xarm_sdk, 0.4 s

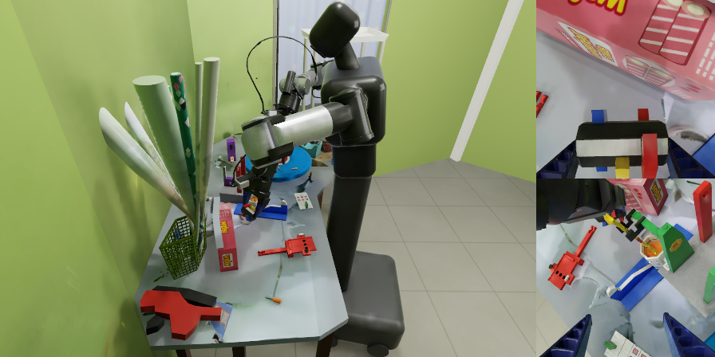R 253 -16 240, 16 73 -66, 72 -54 -43, 60. L 311 236 102, 28 38 -88, 76 -65 -4, 66. Camera 58 1124 886, 17 -81 -57, -98 -20 0
right.set_servo_cartesian([252.9, -16.4, 240.0, -147.1, -38.0, 31.6])
right.set_gripper_position(489)
left.set_servo_cartesian([311.4, 236.3, 102.3, -177.3, -28.3, 47.9])
left.set_gripper_position(542)

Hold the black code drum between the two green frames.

right.set_servo_cartesian([253.0, -16.3, 239.9, -147.2, -38.0, 31.5])
right.set_gripper_position(497)
left.set_servo_cartesian([298.5, 242.2, 83.2, -178.1, -29.3, 50.5])
left.set_gripper_position(208)
